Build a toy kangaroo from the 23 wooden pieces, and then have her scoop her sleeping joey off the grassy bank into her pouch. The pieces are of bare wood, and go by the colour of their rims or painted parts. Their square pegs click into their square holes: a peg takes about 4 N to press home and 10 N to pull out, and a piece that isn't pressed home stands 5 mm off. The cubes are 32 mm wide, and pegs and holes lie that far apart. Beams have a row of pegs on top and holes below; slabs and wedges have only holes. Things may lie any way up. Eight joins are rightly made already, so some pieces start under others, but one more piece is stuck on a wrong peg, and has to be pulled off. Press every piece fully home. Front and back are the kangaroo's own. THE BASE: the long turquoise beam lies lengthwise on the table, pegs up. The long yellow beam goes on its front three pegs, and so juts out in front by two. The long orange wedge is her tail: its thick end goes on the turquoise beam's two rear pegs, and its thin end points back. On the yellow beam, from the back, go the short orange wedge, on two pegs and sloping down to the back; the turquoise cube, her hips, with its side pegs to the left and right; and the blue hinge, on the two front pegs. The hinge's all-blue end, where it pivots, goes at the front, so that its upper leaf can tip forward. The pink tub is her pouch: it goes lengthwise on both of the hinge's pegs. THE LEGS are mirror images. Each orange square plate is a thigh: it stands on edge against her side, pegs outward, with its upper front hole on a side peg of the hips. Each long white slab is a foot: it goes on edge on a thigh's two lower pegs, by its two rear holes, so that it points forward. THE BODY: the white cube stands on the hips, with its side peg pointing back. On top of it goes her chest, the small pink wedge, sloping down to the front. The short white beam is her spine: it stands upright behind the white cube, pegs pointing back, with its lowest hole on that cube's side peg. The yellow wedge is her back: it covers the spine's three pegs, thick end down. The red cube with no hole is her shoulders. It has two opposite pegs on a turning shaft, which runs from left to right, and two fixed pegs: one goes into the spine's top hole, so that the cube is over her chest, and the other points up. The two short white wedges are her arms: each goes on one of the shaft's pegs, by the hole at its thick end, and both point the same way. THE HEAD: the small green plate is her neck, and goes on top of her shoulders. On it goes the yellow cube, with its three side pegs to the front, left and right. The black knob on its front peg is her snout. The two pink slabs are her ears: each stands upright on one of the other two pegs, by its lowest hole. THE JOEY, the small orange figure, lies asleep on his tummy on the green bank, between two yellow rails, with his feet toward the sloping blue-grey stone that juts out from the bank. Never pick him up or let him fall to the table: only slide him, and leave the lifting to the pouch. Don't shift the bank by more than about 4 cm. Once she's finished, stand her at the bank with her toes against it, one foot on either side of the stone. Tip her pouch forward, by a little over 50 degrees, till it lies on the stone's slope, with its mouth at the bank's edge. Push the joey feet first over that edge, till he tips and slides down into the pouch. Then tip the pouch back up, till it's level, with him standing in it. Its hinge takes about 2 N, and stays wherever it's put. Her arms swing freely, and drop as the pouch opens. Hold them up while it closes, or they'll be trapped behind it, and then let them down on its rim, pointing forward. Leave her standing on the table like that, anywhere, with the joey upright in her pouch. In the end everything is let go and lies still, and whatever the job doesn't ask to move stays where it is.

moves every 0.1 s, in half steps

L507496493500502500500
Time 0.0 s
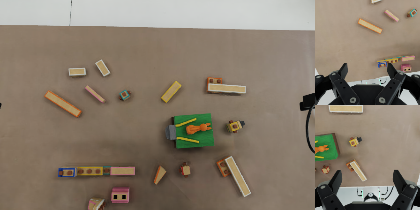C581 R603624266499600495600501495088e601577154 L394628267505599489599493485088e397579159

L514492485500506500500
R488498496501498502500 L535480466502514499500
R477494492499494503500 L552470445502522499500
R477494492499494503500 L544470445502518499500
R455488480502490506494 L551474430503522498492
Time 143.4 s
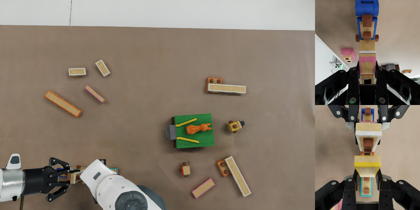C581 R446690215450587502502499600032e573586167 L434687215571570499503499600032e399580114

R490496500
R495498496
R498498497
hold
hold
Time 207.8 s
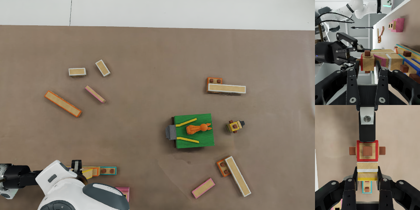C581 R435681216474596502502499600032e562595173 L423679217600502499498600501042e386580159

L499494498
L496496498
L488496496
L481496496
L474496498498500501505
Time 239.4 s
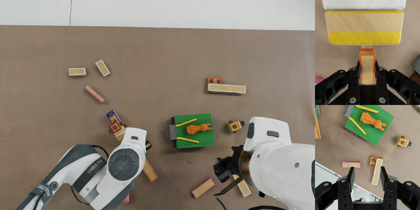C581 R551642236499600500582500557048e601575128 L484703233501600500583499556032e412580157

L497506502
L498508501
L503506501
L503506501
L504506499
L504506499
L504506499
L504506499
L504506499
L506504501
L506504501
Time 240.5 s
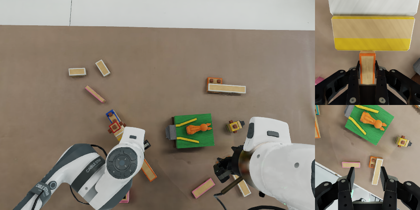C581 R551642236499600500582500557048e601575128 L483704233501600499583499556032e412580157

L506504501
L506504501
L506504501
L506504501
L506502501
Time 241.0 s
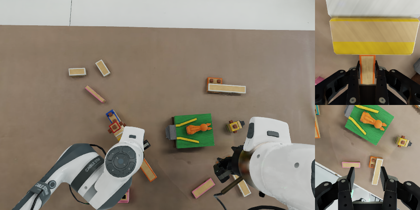C581 R551642236499600500582500557048e601575128 L483704233502600498583499556032e412580157

L506502501
L507500503
L505498504
L505498504
L505498504
L504498502
L504498502
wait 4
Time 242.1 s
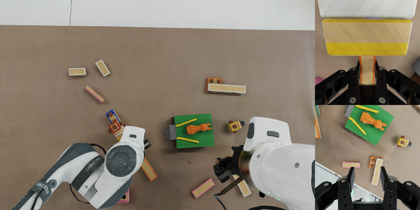C581 R551642236499600501582500557048e601575128 L484704233502600499583499556032e412580158

L501502497
L501504497
L501504497
L500506500
L498506501
L498506501
L498510501
L498514501
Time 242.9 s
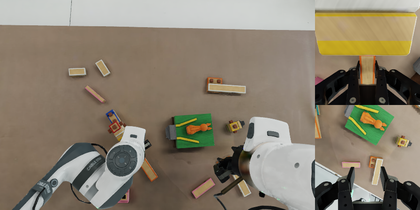C581 R551642236499600500582500557048e601575128 L484705233502600498583499556032e412581158

L498514501
L497514499
L497514499
L498512497
L498512497
L498512497
L496512498
L496512498
L493510497
L489506498498500501490
L486506497
L483504497
L482504498
L481504496497500502490
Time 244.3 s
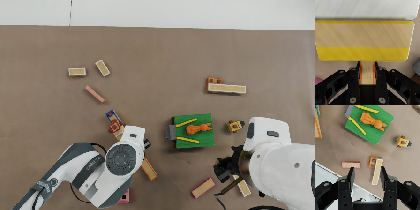C581 R551642236499600501582500557048e601575128 L484705233503600498583499556032e412581159

L481504496
L478504496
L476504497
L475504495
L481506496
L485508496
L491510497499500503490
L496512498
L498512497
L498512497
L498512497
L498512497
L498512497
L498512497
L498512497
L498512497
L498512497
L494510495
L492506491497500502490
L489506488
L488504486
L485504486
L484504484
L483504483
L482504481
L484506484
L486508487
L492510491499500503490
L494512495
L496512498
L496512498
L496512498
L496512498
L496512498
L496512498
L496512498
L496512498
L496512498
L494508495
L490504490
L489504488497500502490
L485502486
L484502484
L483502483
L482502481
L481502479
L480502478496500505490
L478502479496500505490
L482504481
L485506486498500504490
L486508487
L490510490
L494512495499500503490
L496514498
L496514498
L496512498
L496512498
L496512498
L496512498
L496512498
L496514498
L496512498
L499504498
L499496498500500500490
L498486497
L497476495
L497482495
L497486495
L497486495
L497486495
L497486495
L497486495
L497486495
L497486495
L495488496
L494488495
L494488495
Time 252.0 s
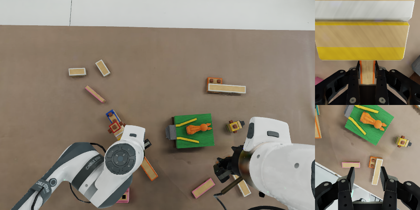C581 R551642236499600501582500557048e601575128 L484704233504600498583498556032e412581158

L494490495
L495494496
L494498499
L494502499
L494506499
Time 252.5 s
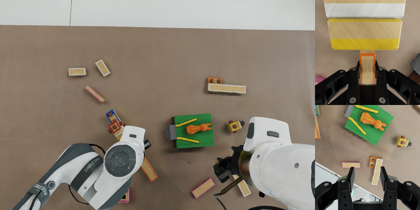C581 R551642236499600501582500557048e601575128 L484703233503600498583499556032e412580157

L494506499
L494506499
L496504501
hold
hold
hold
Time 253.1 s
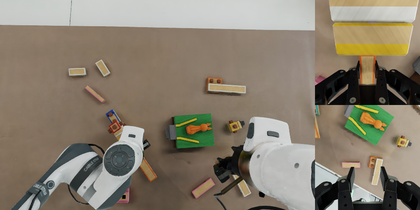C581 R551642236499600501582500557048e601575128 L483703232503600498583499556032e412580157

hold
L503504501
L501506502
L501508502
L501510504
L502508503
L503506505
L503504505
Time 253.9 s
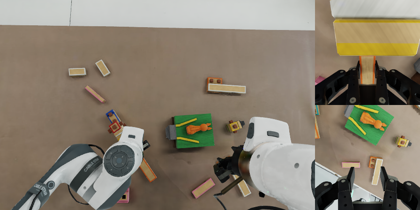C581 R551642236499600501582500557048e601575128 L483704232503600498583499556032e412580157

L503504505
L503504505
L503504505
L502504503
L502504503
L501504502
L501504502
L501504502
L501504502
L502504503
L502504503
L502504503
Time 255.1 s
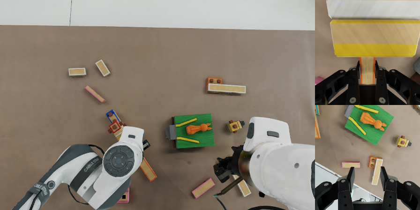C581 R551642236499600501582500557048e601575128 L483704232503600498583498556032e412580157

L501502502
hold
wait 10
L499502503
L499504503
L499504503
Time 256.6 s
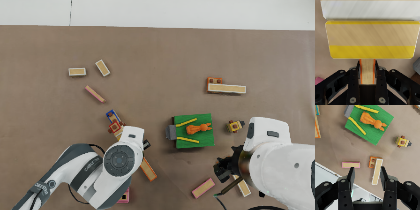C581 R551642236499600501582500557048e601575128 L483705233503600498583498556032e412580158

L499506503
L501508502
L501510502
L501512502
L501514502
L500514500
L498512501
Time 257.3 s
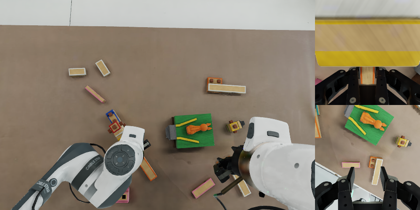C581 R551642236499600501582500557048e601575128 L483706233503600498583498556032e412581159

L498508501
L498504501
hold
hold
hold
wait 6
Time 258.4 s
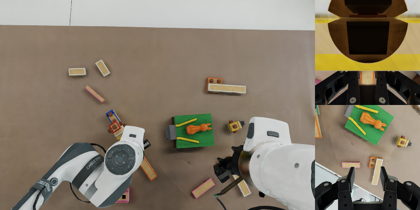C581 R551642236499600501582500557048e601575128 L483706233503600498583498556032e412581159

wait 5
L499508498
L498512497499500503490
L498518497
L497524495
L495530493496500501490
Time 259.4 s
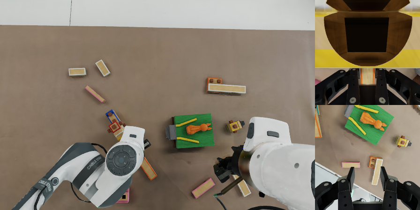C581 R551642236499600501582500557048e601575128 L483707233503600499583499556032e412581159

L494536492
L496540491494502502490
L495542489494502502490
L500500500500500500490
hold
L500498500
L501496497
hold
L499488496
L497480492
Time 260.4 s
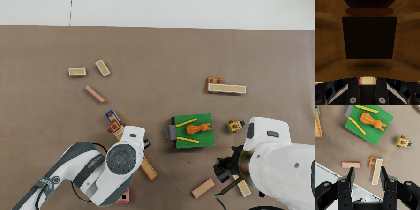C581 R551642236499600501582500557048e601575128 L483708233503600498583499556032e413581160

L497480492500500500516
L497480492500500500516
L497480492500500500516
L497480492500500500510
L497480492
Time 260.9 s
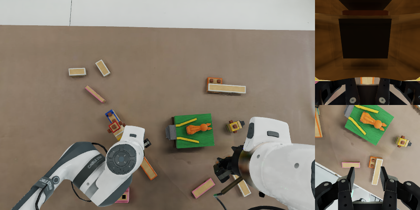C581 R551642236499600501582500557048e601575128 L483707233503600499583499556048e413581160

L496480491
L496484491
L499490491
L500496490
L503502491
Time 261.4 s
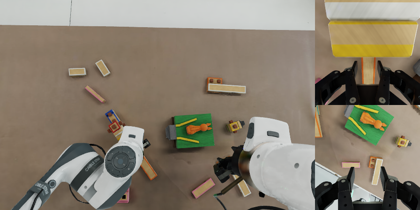C581 R551642236499600501582500557048e601575128 L483704233502600499582499557048e412580158

L504506492
R502494510497502499500 L502502496
R505490521 L501496497
R510480546497508499505 L500476500
R515470575494510499505 L499456503499502498500
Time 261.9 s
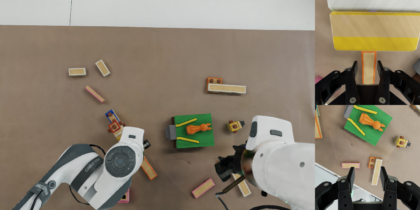C581 R552640238498600501583501556050e601575129 L483704232502600498582499557048e412580157

R513474571493510497505 L499454506
R516484589491512497505 L498434511495502496500
R516494601488516496505 L496422515494502495500
R517500602487516495505 L495422518493502493500
R520514606487518495506 L494412523490502492500
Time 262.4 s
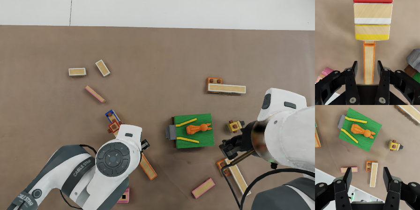C581 R555637250497600499587503549057e598575139 L483692232505600495582499557048e410579152

R519526608487520495505 L492408523488502489500
R520536606487520495505 L493404525486502490500
R520546606485522496506 L491402528485502489500
R520552603484522494505 L491402528485502489500
R520556603484522494505 L492404530484502487500
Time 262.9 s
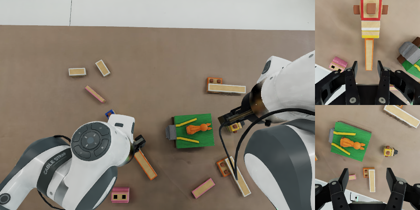C581 R558643265498600494593504538068e595578156 L481674234511598485582499557048e408578149

R519558601485522496505 L487414538484502487500
R520560603485522496505 L480424545483502485500
R519560601485522496505 L478434552481500486500
R517566598485522496505 L470456569477500484500
R516572596486522497500 L464474586473500482500
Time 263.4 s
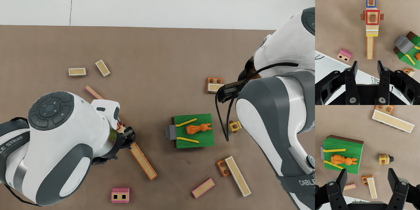C581 R562653280499599488597504525075e591584173 L476658238519595475583498556048e406579152

R514574590486520497500 L464492598472502481500
R513580581486520497500 L460512608470502482500
R510586574487518499500 L461524612469500480500
R507588566487518499500 L462530609470500482500
R507594559488516501500 L466546602471500483500
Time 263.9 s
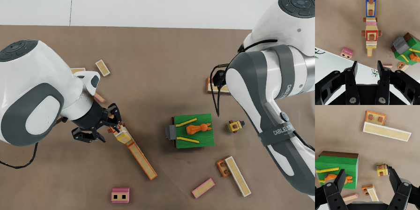C581 R564666291500599484599502514077e589593187 L467657251530586459583498556048e406583169

R504598555488516501500 L471560591474500484500
R505600553491516501500 L474570581475500485500
R504604555491516501500 L479586568478500486500
R503606557492516503500 L482598559479500488500
R501606558492516503500 L485604552482500488500
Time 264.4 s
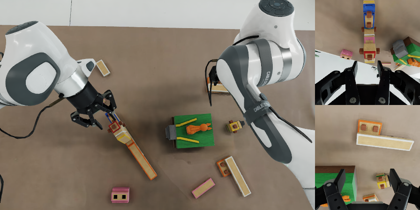C581 R567682298502598479600499506077e588602196 L463668259537577448583498556048e404592185

R501608558493516505500 L488600542483500490500
R499604554493516505500 L491588536487500492500
R498596550495516506500 L493574532489498495500
R496580544495514506500 L492560530492498496500
R495568538496512508500 L493548529
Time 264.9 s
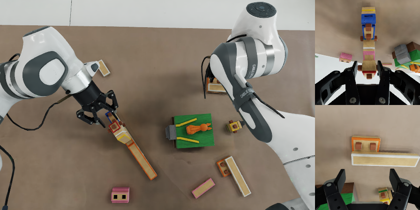C581 R568696304502597477600498499077e587612204 L463679261540571442583498555048e404597192

R494560531496510508500 L492540527
R495554525496508508500 L494536526
R495550521496508508500 L494534526
R494546519496508508500 L494534526
R494544519496508508500 L495536525
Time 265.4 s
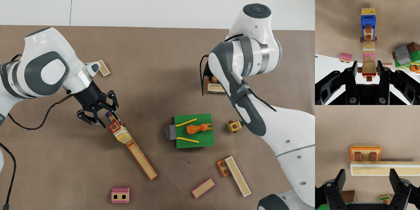C581 R568702306501597476600498496077e587617207 L463680261540571442584498555048e404598193

R494538516497506507500 L495536525
R496540515497506507500 L494534526
R496542512497506507500 L494534526
R496540512497506507500 L494534526
R495536511497506507500 L494530523
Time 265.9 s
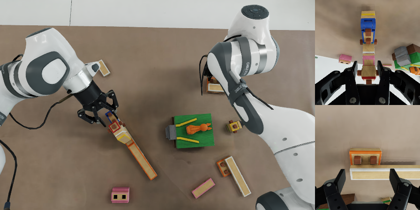C581 R568704306501597476600497496077e587619208 L463682262540570442583498556048e404599194

R495532511497504507500 L496522519
R494528512497504507500 L499510513
R494528512497504507500 L499500506
R494528512497504507500 L498494501
R497526509497504507500 L498494497
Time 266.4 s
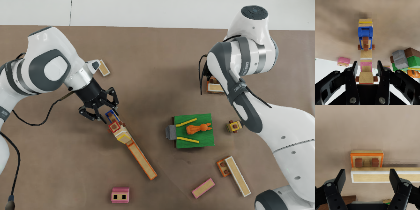C581 R567706307500597475600499495077e587620208 L463685265541570442583498556048e404602196

R498520508 L498496494
R501508504 L497496492
L497498492
R498492497 L497498492
R498490494 L497498492
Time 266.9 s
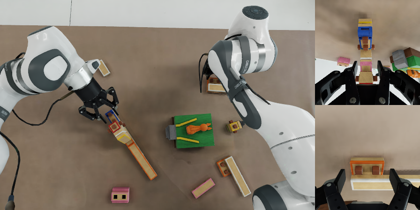C581 R568709309498597475600501493077e588624210 L463685265541570442583498556048e404602196

R499494491 L497498492
R499496491 L497498492
R499496491 L497498492
R498496494 L497498492
R499496496 L498498494
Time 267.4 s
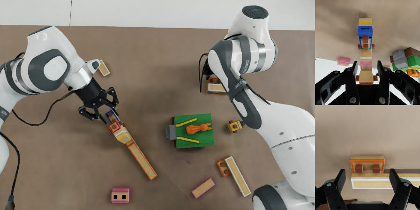C581 R567708308498597474600501493077e588624210 L463684265541570442583498556048e404602196

R499496496 L498500494
R502496496 L498500494
R502496496 L499502496
R502498496
R502498496
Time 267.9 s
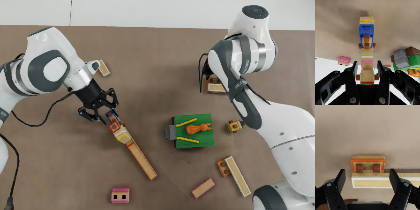C581 R567708308497597475600501493077e588623210 L462684264541570442583498556048e404601196

R502500496
R502500496
R502502496
hold
hold
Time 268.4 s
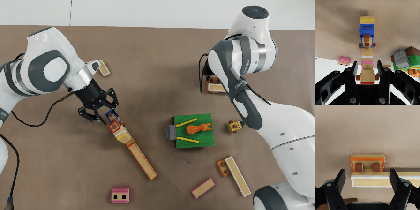C581 R567708307497597474600501493077e588623210 L462684264541570442583498556048e404601196

hold
hold
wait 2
R501506504 L502508499
R500512507 L504516495500496500500
R500520507 L509528484
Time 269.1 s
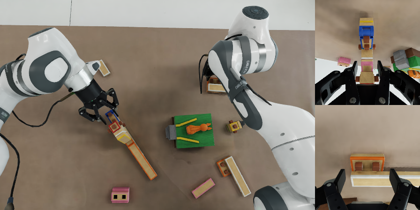C581 R567708307498596474600501493077e588623209 L463685264541571442583498556048e404601196

R500526507 L515534475
R500528507 L516530474
R499528506 L516524474
R499526506 L516516477
R499522506 L512512479
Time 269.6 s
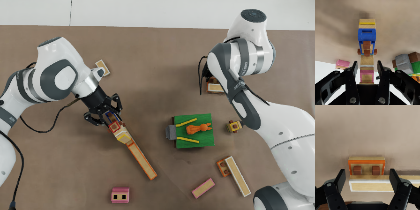C581 R568711307498596474600501493077e588623209 L465692260540571442582500557048e405600195

R499520506 L512510482
R499516506 L510506486
R497516502 L509504489
R496518498 L509504489
R496514498 L509502492
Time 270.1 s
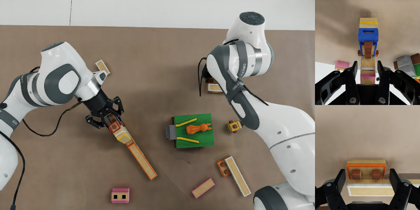C581 R568714306498596474600501493077e588623209 L466694258539571442582501557048e405599194

R496512498 L510500493
R498506497 L509496496
R496504498 L508494497
R497502499 L506494498
L506494498
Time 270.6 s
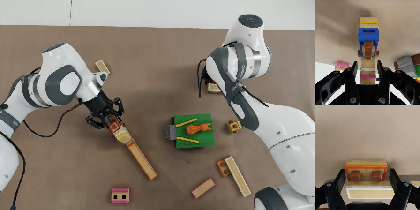C581 R568715305498596474600501493077e587622209 L466694257539572442582501557048e405599194

L506494498
R497500502 L506494498
L506496498
hold
hold
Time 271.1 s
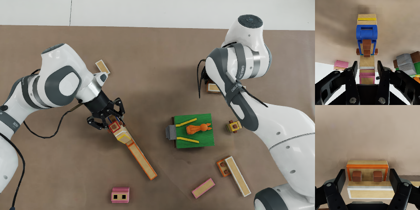C581 R567715306498597474600501494077e587621209 L467693257541571442582499557048e405599193

hold
R501500502500500500460 L499500503500500500460
R501500502500500500460 L499500503500500500460
R501500502500500500460 L501500502500500500460
R501500502500500500460 L501500502500500500468
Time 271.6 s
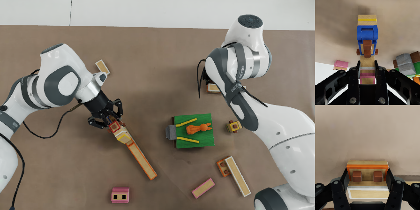C581 R567715306498597474600501494063e587621209 L467694257542570443582498557032e405599193

R501500502500500500460 L501500502500500500468
R501500502500500500460 L501500502500500500468
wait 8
R501492502
R501486502
R496466498498496501490
R492448496498494504490
R478428486497486509490
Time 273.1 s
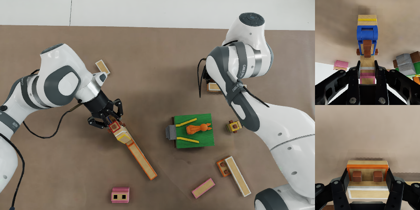C581 R567712306497597475600502496063e587621208 L467694257542570443582498557032e405599193

R465416478494478516490
R449414469494470523490
R441414463492466530490
R455440470493476525490
R455442470494474526490
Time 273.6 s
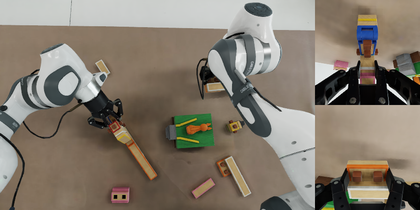C581 R559698302491596472598514514063e588616206 L467694257542570443582498557032e405599193

R452442470495472528490
R462454473494478523490
R456450472495476525490
R451448468496472529490
R443456464495466535490
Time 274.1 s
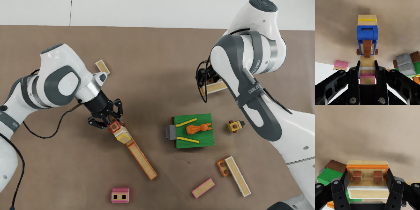C581 R550690298482593469591528532063e589613205 L467694257542570443582498557032e405599193

R439464462496462537490
R440476459497462538490
R439486457499462537490
R439492455500464539490 L500500500
R441494453500464539490
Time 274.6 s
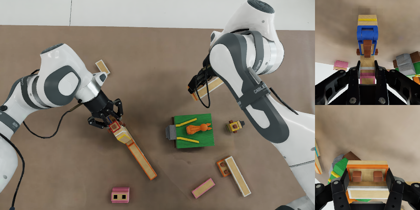C581 R539687293470588463571546553063e590612204 L467694257542570443582498557032e405599193

R442494458503466539490 L497498499503500498490
R442494458506466540490 L496498498504500495490
R441494461507468541490 L493498497505500494490
R442492458509468540490 L491498494506500491490
R442492458509468540490 L489498491506500491490
